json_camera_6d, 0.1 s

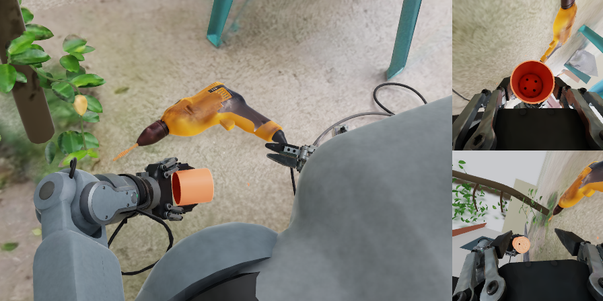R 78 0 1074, -95 -25 16, 10 21 97, 90. L -60 65 1039, 51 -2 86, -9 -100 2, 61. Camera 1084, 0 -55 -84
{"right": {"position": [0.078, 0.000, 1.074], "rotation": [0.279, -0.945, 0.171, 0.103, 0.206, 0.973], "gripper": 0.090}, "left": {"position": [-0.060, 0.065, 1.039], "rotation": [-0.855, 0.090, 0.510, -0.090, -0.996, 0.025], "gripper": 0.061}}

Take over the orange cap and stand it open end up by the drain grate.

{"right": {"position": [0.080, -0.008, 1.088], "rotation": [0.230, -0.971, 0.069, 0.186, 0.113, 0.976], "gripper": 0.090}, "left": {"position": [-0.085, 0.076, 1.040], "rotation": [-0.904, 0.013, 0.426, -0.001, -1.000, 0.028], "gripper": 0.044}}
